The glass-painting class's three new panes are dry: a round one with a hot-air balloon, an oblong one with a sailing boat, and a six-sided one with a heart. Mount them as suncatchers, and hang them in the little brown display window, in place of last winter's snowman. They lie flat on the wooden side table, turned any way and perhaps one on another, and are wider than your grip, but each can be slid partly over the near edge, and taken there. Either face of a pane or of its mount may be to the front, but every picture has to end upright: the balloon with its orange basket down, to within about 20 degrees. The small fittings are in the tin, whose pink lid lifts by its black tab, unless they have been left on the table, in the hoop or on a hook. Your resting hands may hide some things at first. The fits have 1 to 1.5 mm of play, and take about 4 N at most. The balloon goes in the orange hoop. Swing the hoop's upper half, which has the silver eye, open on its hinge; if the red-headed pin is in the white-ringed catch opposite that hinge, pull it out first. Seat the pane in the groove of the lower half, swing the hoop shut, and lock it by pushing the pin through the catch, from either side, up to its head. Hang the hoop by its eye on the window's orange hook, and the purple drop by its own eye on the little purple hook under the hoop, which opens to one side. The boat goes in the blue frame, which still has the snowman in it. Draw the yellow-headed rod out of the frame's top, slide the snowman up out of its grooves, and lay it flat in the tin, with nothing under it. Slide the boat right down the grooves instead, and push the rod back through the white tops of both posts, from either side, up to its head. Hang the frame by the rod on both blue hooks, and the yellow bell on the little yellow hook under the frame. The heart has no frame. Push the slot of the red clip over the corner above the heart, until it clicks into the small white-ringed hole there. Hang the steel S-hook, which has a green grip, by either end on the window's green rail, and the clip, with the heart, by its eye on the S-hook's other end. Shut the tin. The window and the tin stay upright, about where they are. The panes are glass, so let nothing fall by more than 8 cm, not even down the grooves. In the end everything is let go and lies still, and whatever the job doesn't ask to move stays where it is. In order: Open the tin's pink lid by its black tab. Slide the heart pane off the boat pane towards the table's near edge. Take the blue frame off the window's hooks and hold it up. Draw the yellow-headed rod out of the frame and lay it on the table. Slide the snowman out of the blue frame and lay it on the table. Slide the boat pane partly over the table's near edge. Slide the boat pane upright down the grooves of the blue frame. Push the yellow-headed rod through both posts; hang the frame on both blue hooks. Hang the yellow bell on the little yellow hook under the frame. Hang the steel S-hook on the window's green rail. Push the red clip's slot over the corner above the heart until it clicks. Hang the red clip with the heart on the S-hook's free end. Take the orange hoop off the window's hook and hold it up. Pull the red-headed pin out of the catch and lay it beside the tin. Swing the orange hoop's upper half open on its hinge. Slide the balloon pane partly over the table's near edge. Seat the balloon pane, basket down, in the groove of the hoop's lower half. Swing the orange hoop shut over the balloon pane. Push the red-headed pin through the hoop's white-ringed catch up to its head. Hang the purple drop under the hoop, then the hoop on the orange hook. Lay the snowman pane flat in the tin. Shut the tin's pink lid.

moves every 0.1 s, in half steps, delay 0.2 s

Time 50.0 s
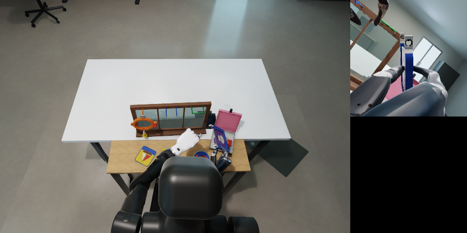C556 R557747366491469595579440488012e551791272 L531741379538564566568432527024e455774325

R496502499 L549478492517514507500
R494502501 L538482494514510504500
L534484492512508503500
L531486489509508504500e501474524
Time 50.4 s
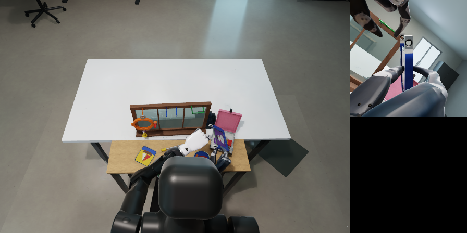C556 R557746366491468594579440487012e549791272 L540739378541560569573433515024e457769330

L527486489508508503500e496474524
L521484490509508501500
L519486493509506501500
L520488492508506503500
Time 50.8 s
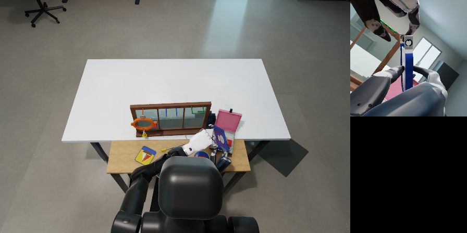C556 R557746366491469595579440487012e549791272 L545739378542558569575435510024e457766333

L520488492506506502500
L516486491506506499500
L511488491506504499500e498488511
L507490490e496488509
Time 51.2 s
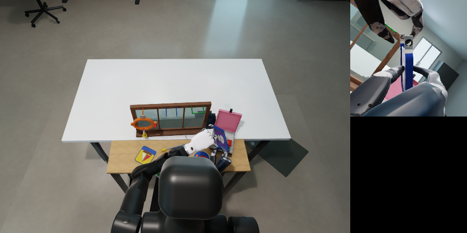C556 R557746366491469595579440487012e549791272 L547738378543558570576435507024e458765334

L507488490
L504488493
L504488493
L504492493
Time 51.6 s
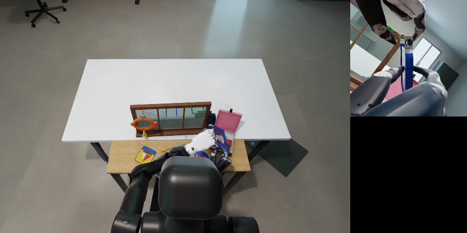C556 R557746366491469595579440487012e549791272 L548738378543557570576435506024e458764335

L502494497
hold
hold
hold
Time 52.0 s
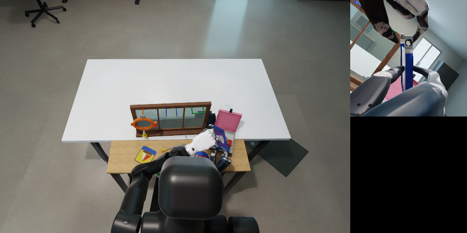C556 R557746366491469595579440487012e549791272 L548737377544556570576435505024e458763335

hold
L509510516496504502500
L517516528495506504500
L516520534495504504500
L513516528
L512514522
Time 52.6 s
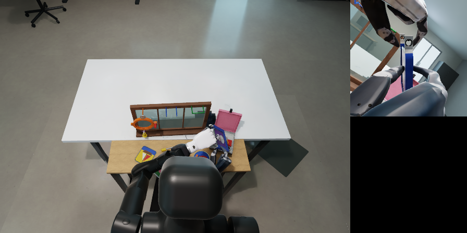C556 R557746366491469595579440487012e549791272 L550739381545558568577436504024e458762337

L512512515498502503500e499484512
L509510511e498482513
L508508510
L506508513
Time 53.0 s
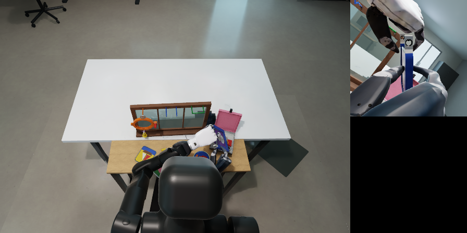C556 R557746366491469595579440487012e549791272 L553742384546559566577436504024e459760338

L507512512
L507510512
L506506506
L503502502
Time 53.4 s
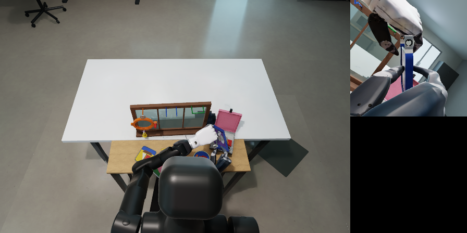C556 R557746366491469595579440487012e549791272 L553743386545560566577437504024e459759339

hold
hold
hold
L503500499500500500472
L500500500500500500472
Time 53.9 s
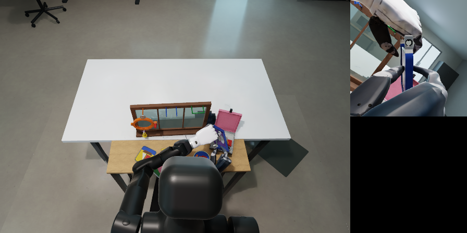C556 R557746366491469595579440487013e549791272 L553744387545560566577437504024e460759339

L500500500500500500492
hold
hold
hold
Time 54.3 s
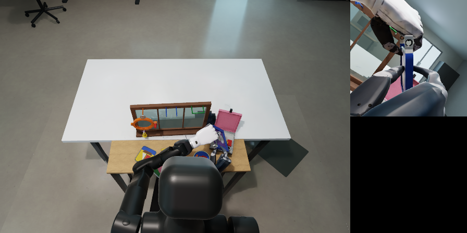C556 R557747366491469595579440488013e549791272 L554743387545559567577437504003e459758339

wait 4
L492492497
L484482494
L478470490
L473462490
L466452487
L461446486
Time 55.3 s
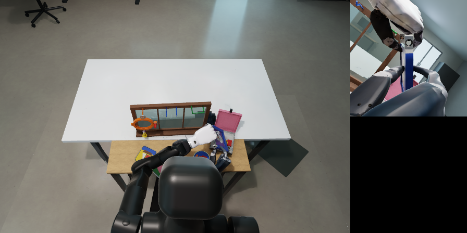C556 R557746366490468594579440488013e549791272 L550739386545560566577437505003e457757340

L457442486e459466518
L458442487e458462520
L456440487
L457440488
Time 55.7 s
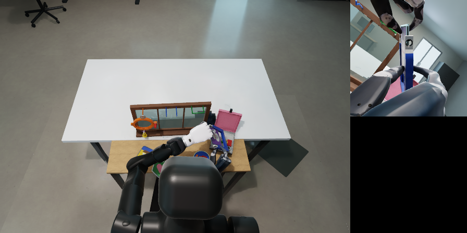C556 R557746366491468594579440487013e549791272 L543730383545561565578437505003e451753342

L455436492
L454438493
L471458497
L486478500
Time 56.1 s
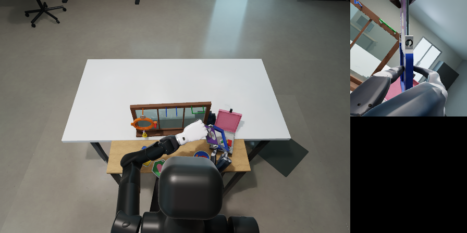C556 R557747366491469595579440487013e549791272 L535721380545561565578437504003e445748344

L496494502
L498494503
L499494502
L498494503
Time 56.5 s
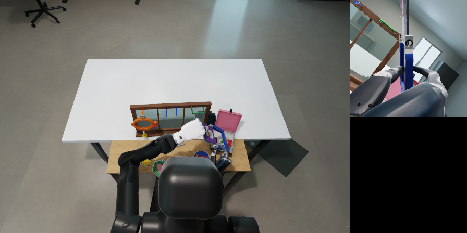C556 R557747366491469595579440487013e549791272 L534718380545560566578437504003e443745345

L498496503
L499496502
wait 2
L488486485492506494500
L477472470483512489500
L483482465477516485500
L499502458473522482500
L509512458472522481500
L504516464469518482500
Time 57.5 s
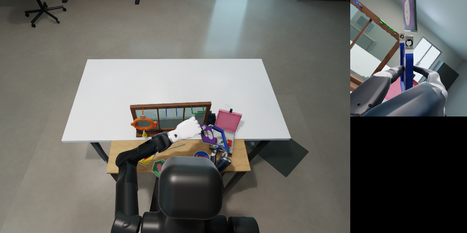C556 R557746366491469595579440487013e549791272 L531714374557564552572431506003e441746344

L502512468467518481500
L499508468467516481500
L499506473466514480500
L497506476466514480500
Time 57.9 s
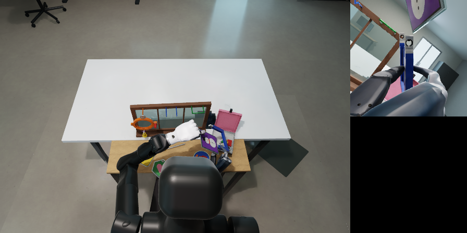C556 R557746366491469595579440487013e549791272 L532716367570564530564424513003e442752341

L494504479467512478500
L492504483466510480500
L490504486464510478500
L489502488464510478500
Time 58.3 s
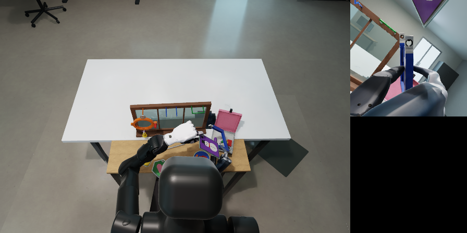C556 R557746366491469595579440487013e549791272 L531716363581559509555421527003e443758338

L487502494463506480500
L486504496463506480500
L487504494464508481500
L488506492463508483500
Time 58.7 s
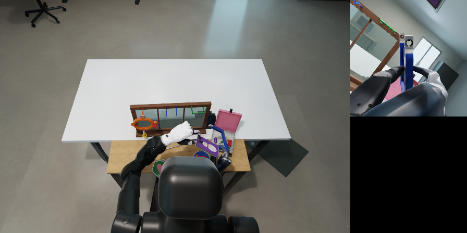C556 R557746366491469595579440487013e549791272 L529715361588547491546423544003e445764334

L495504482463512483500
L499504468466518482500
L503504463468520483500
L502502465469518485500
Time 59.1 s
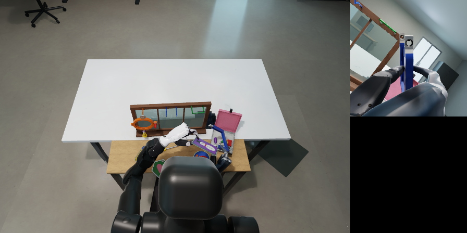C556 R557746366491469595579440487013e549791272 L527715357591532474541430558003e447769330

L502502475481512490500
L503502478479512488500
L500502478474514488500
L501504481479512491500
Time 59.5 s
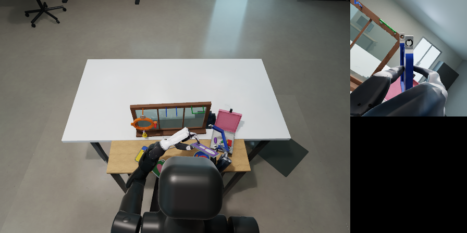C556 R557746366491469595579440487013e549791272 L528714352590519461541437566003e451773326

L498504484475512491500
L498502484467512488500
L497504486463512487500
L497504491463510487500e438496500
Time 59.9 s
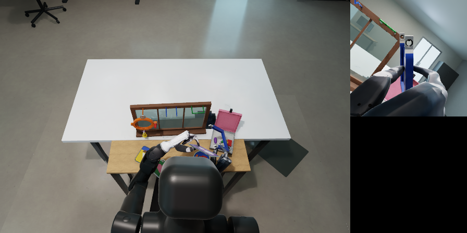C556 R557746366491469595579440487013e549791272 L527714349587505452543447573003e451776323

L496518499464508493500
L497522505464506496500
L499516502478504497500e460490502
L501514498492502502500e476494501
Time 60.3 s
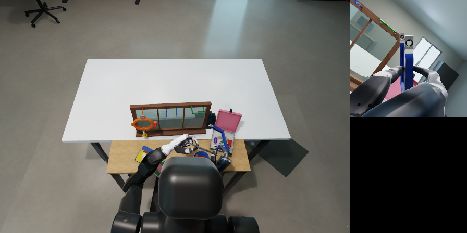C556 R557746366491469595579440487013e549791272 L526713348583482448544464582003e445776322

L501504496
hold
L501502496
hold
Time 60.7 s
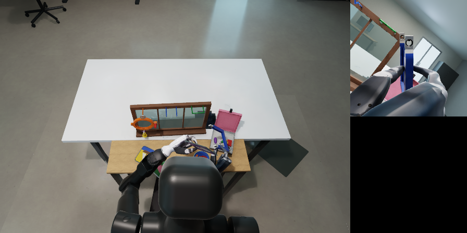C556 R557746366491469595579440487013e549791272 L526715348583481448544467583003e442775322

L498508503485502497500
L496512509468502493500
L497522512462502496500e466494497
L498532513461502498500e466494497
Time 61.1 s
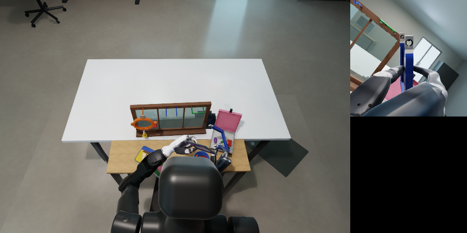C556 R557746366491469595579440487013e549791272 L526715349582473449545474586003e440775322

L497534515461500501500
L496536517461500501500
L496540517461500501500
L498546518460498502500
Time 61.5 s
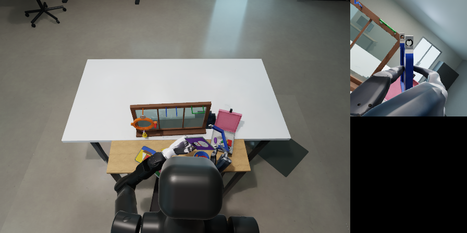C556 R557746366491469595579440487013e549791272 L525719352581458458545498589003e436774321

L499552516459498504500e478498490
L498552513461498505500e477498492
L496554514462496506500
L494556513462496506500
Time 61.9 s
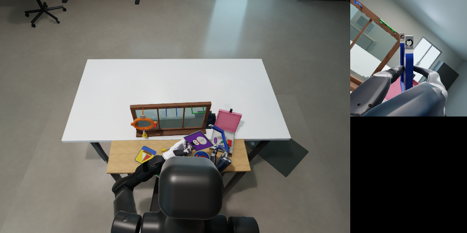C556 R557746366491469595579440487013e549791272 L525728355582450473544525586003e433775319

L494562508460496507500e477496492
L496566507461496508500e471490497
L493568503463496512500
L492566502462496511500
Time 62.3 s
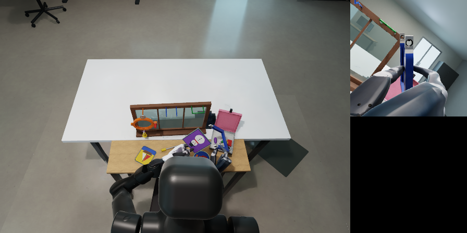C556 R557746366491469595579440487013e549791272 L524739358585448490540550577003e430775317

L489566498462494511500
L490572493463494512500e471484500
L488572489463496512500e464478507
L486578486463496516500
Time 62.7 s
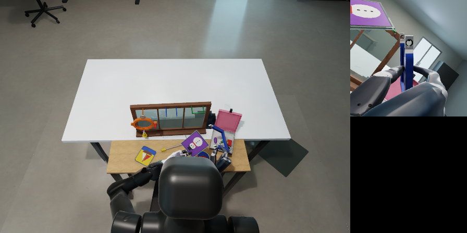C556 R557746366491469595579440487013e549791272 L523752358588453507534571561003e426774316

L483568486466496516500
L484568480467496514500e478482504
L490544486480498508500e477476513
L487546484480498513500
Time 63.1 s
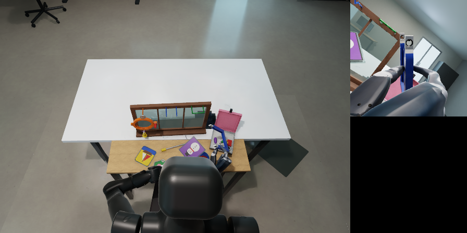C556 R557746366491469595579440487013e549791272 L520766356592465520525588541003e422772316

L483550482472496513500
L489538483479498510500e487482513
L487538480479498510500e483474518
L482548473473498516500
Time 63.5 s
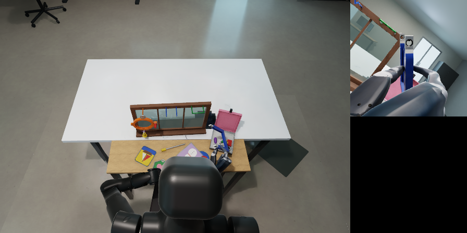C556 R557746366491469595579440487013e549791272 L518775352593477527516595526003e419769317

L477550473470498516500
L482544473474498514500
L484536480481498511500e488472521
L492522487489498505500e488466528
